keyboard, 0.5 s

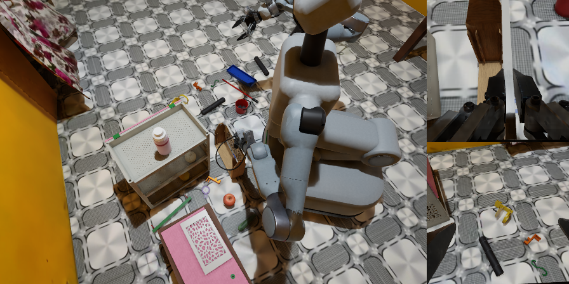R 113 831 1154, -81 57 -16, -22 -2 98, 101. L 118 1148 681, -28 70 65, 92 0 39, 9. Camera 1366, 0 87 50, 100 0 0

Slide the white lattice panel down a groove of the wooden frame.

L> f9 x9
